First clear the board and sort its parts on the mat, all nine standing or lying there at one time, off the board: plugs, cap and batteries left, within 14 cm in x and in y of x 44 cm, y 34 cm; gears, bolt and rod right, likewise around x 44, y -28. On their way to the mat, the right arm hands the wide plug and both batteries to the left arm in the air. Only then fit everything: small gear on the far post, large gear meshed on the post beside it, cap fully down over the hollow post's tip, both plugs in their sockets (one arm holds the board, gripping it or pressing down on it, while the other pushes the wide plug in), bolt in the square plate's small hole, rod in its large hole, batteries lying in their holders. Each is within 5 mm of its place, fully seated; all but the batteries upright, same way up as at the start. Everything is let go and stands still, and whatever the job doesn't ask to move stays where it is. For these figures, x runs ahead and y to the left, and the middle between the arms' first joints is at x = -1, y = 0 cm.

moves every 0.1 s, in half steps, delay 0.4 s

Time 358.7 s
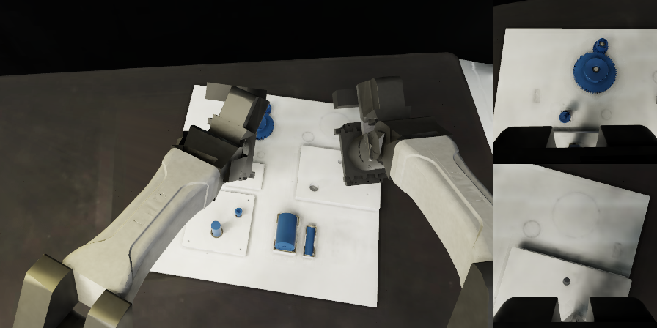C564 R550681323499593537599497511003 L500681331508583555599502483009

R500478500 L507432537516498498500
R504442497500502500500 L498394530516500498500
R511406495500504500500 L487368522516500498500
R530398486500510500537 L464384499512502502516
R550404474502516500537 L444400480510504501516
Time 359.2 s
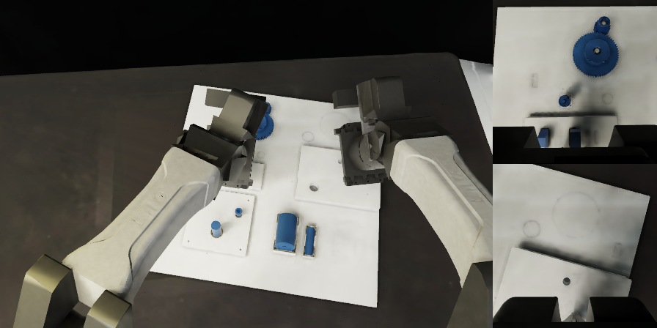C564 R550681323499593537599497511003 L499680325507588547598502482024

R570418457500520500524 L429410470510506501508
R562430460500518500500 L435426487514504502500
R562440456500520500500 L436440493514506502500
R563452450498520500500 L437450490514508502500
R572458441498522500500 L430454477512510504500
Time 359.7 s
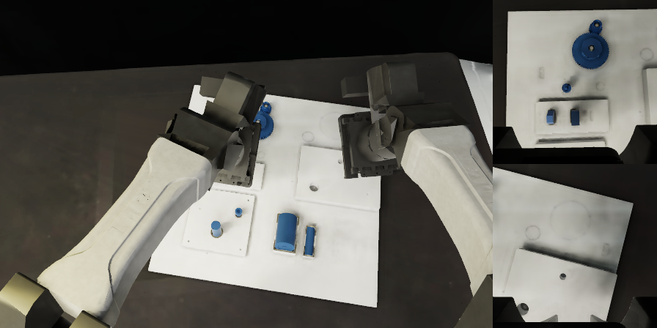C564 R554671322500593536600497506042 L495669318509590542598500479041

R563460450498520500500 L442448494516508502500
R561458452500520500500 L444444499518510500500
R552456457502518500500 L447446501520510501500
R551458454500518500500 L444454495518510502500
R548460458500516500500 L447454501518508502500
